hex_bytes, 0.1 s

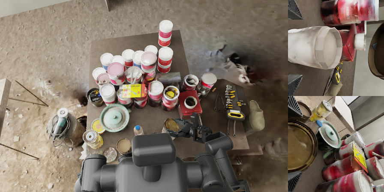R 130 1197 366, -82 43 38, 56 44 70, 105. L 118 1357 323, 67 31 67, 71 -1 -70, 107. Camera 1443, -2 90 43, 100 2 0

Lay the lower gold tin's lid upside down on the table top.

8118037F582282B83636783A80A7D37E1827800000
